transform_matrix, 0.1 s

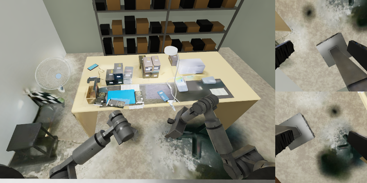R 437 -206 407, 13 23 -97, 87 -50 0, 96. L 405 63 392, 15 -9 -99, -50 -87 0, 96. Base. Camera 62 -4 1167, 68 0 -74, 0 -100 0
right matrix: 0.479 0.868 0.131 0.437 0.838 -0.497 0.225 -0.206 0.261 0.002 -0.965 0.407; gripper: 0.096
left matrix: 0.856 -0.496 0.148 0.405 -0.488 -0.869 -0.086 0.063 0.171 0.001 -0.985 0.392; gripper: 0.096
base: 0.000 0.000 0.000

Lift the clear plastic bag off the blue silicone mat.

right matrix: 0.480 0.867 0.132 0.437 0.838 -0.498 0.225 -0.206 0.261 0.002 -0.965 0.407; gripper: 0.095
left matrix: 0.855 -0.497 0.148 0.405 -0.489 -0.868 -0.087 0.063 0.171 0.002 -0.985 0.392
base: 0.008 0.006 -0.004
